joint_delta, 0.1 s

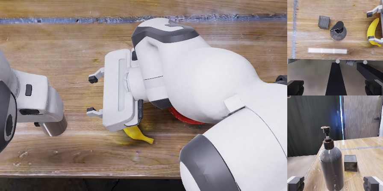R joints 35 26 -9 -126 102 117 -96, 455 128 155, -5 93 -37, 99 1 -12, 78. L joints 1 -38 1 -159 1 121 45, 328 258 313, 0 0 -100, 1 -100 0, 78. Camera 9 11 1140, 41 0 -91, -1 -100 0

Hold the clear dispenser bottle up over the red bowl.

R486554506546490434435500
